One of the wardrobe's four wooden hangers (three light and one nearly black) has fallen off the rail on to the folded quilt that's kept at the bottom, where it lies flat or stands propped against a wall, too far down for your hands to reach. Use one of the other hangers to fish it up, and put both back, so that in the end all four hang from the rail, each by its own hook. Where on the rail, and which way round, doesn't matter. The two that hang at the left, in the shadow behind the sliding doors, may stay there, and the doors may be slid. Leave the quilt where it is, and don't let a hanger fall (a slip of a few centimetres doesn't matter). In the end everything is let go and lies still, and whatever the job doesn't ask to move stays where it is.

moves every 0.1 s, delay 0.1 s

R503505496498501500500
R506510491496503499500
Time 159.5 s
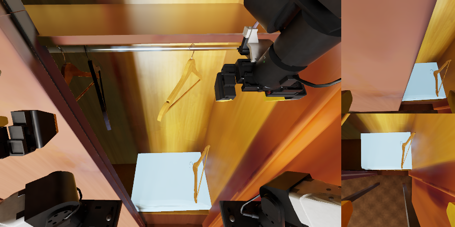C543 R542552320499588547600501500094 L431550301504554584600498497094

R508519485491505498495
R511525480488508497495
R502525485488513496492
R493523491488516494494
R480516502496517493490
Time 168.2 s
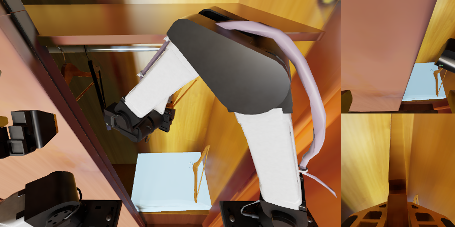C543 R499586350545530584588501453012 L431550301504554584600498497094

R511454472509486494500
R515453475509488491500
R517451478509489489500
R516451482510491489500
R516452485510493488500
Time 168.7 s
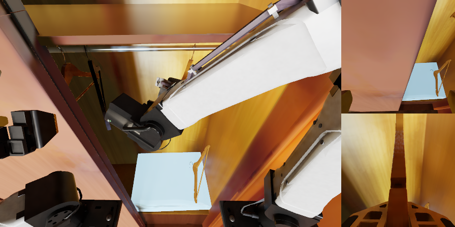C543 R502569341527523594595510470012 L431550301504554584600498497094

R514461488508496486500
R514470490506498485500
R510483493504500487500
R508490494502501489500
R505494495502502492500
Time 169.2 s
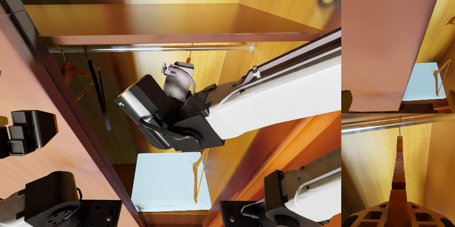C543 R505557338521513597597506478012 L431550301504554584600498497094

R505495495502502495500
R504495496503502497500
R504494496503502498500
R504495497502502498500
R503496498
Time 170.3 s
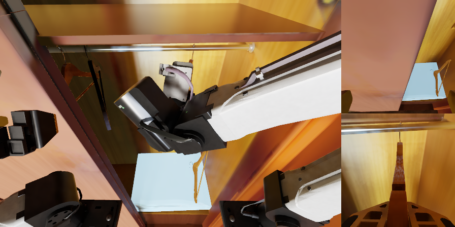C543 R507556337523510597597500476012 L431550301504554584600498497094

R504496497503499498490
R506497497502498496490
R507501498500498490490
R505503504498498489490
R503504508498498490490
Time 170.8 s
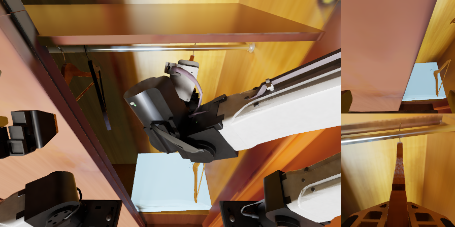C543 R508554336522506597597506478012 L431550301504554584600498497094

R501503512498498492490
R501504515498498492490
R501507518498498492490
R501509520498498492490
R501513520497497491490
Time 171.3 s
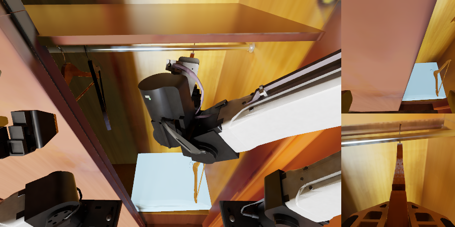C543 R509553340522504598598504478012 L431550301504554584600498497094

R500516520496496491490
R497522517495494492490
R495525516494493494490
R495533513492493496490
R496540512491493497490
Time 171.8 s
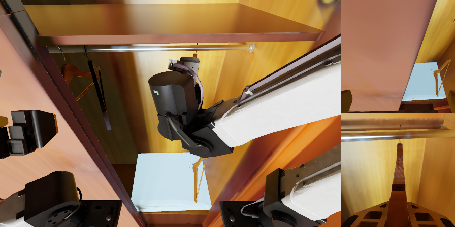C543 R511556345523505597597498477012 L431550301504554584600498497094

R495549513491495502490
R495553514491498506490
R495555514492500509490
R496553514493502512490 L504501501
R496551515494504513490 L509501503500501499500
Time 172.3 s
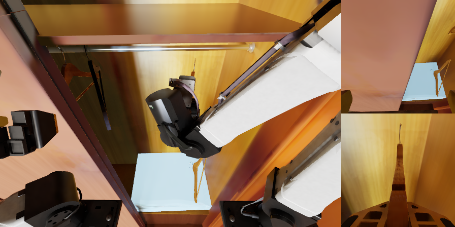C543 R512574348524515596597496476012 L431550301504554584600498497094

R495548516495505515490 L512502504500502499500
R494536515497504514490 L510503503
R495537514497504514490 L515507501498505499492
R497541514496505513490 L520510499497507498492
R498548514495505513490 L524512498496509497500
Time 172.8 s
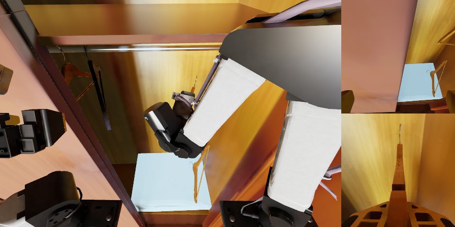C543 R512590352529523593595506469012 L435551302507554584600495495088

R499541512495504511490 L520511497496509498500
R498540512496505512490 L521513495494511497491
R498543513496506513490 L523516494492512496491
R500550513495507513490 L526518493491512494500
R502543510495505511490 L522514494493510495500
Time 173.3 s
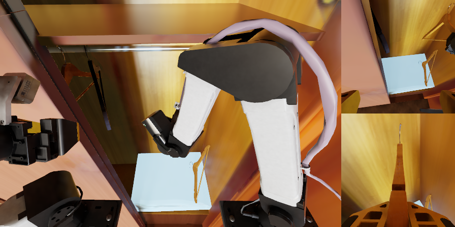C543 R512605355532531589591515462012 L443557301516560578599492486078

R502542510495506511490 L525516498491507494490
R501544511495507512490 L528519502490505494490
R502551512494507513490 L531523504487504494495
R504544509495506511490 L525520503487503496500
R505545509494507511490 L522519503488500495500
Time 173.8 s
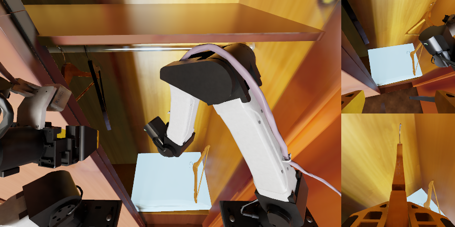C543 R512620358535540585585523454012 L452564302526567569597484479068

R504546510494507511490 L520519506488497494500
R505552511493508513490 L521521508488495494500
R507545508494507510490 L517518505489496496500
R507546507493507511490 L513514503491497496500
R506548509493508511490 L511510503493497495500
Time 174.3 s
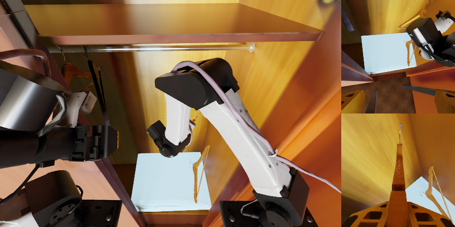C543 R513635362537549579578530445012 L459571304526575561596478485068

R507554510492509513490 L511510502494498496500
R508545506493507511490 L508509502494498497500
R509546505493507511490 L506506501496498498500
R508548507493508511490 L504504500497499498500
R509555508492509512490 L503503500
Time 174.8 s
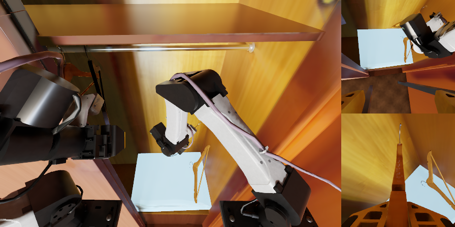C543 R514649366538558572568535436012 L461573305527577557596475488068

R510547504492508510490 L503502500
R510547502492508511490 L503502500
R508549504492508513490 L503502500
R509555506492509514490 L502502500
R510548501492507511490 L502501500
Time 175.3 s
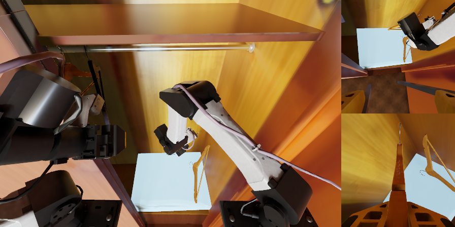C543 R516664370537567564556539427012 L462574305528577557596474489068

R510549499492508511490
R509551500491508513490
R510556503491509515490
R511547499492508512490
R511548496492508512490
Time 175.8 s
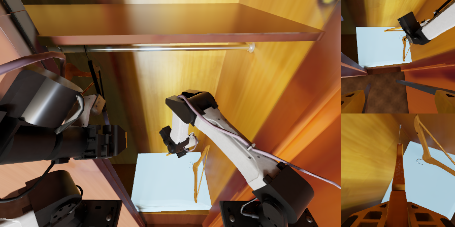C543 R519679373534576556543540419012 L462574305528578556596473489068

R509551496491508514490
R510556499491509516490
R510546495492507513490
R511546493492508513490
R509549493491508514490
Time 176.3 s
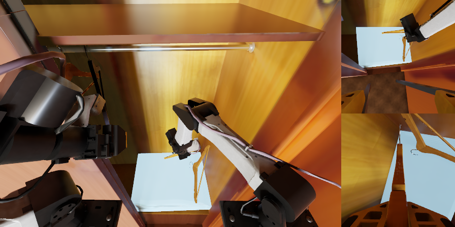C543 R522694376529583548528540413012 L462574305528578556596473489068

R510554495491509516490
R510543491492507513490
R510540488493506513490
R507537489493506512490
R507536491494506512490
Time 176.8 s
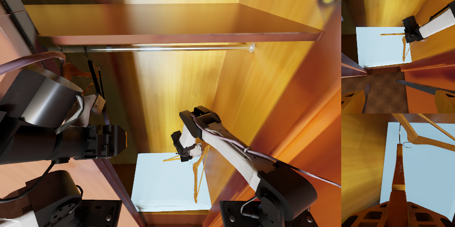C543 R524707377522589541515538409012 L462574305528578556596473489068

R508533490494505511490
R507530488494504510490
R506527487494503509490
R505524487495503508490
R505523488495503508490
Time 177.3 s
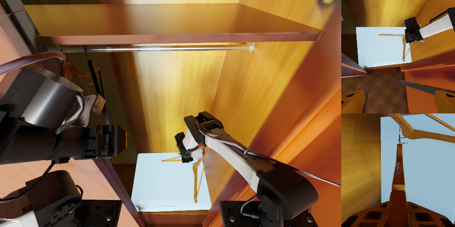C543 R526714377517591537506537407012 L462574305528578556596473489068

R506523488495503507490
R507523487495503507490
R507522486495503507490
R505520486495502506490
R504517486495501505490
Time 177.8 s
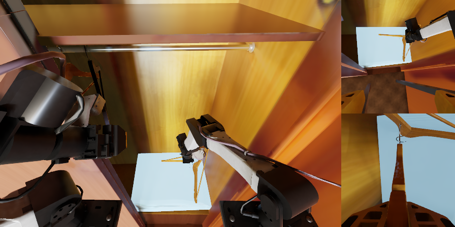C543 R527717378515592536502536407012 L462574305528578556596473489068

R503515487496500505490
R502514488496500505490
R503514488496500505490
R503514488496500505490
R503513488497500504490
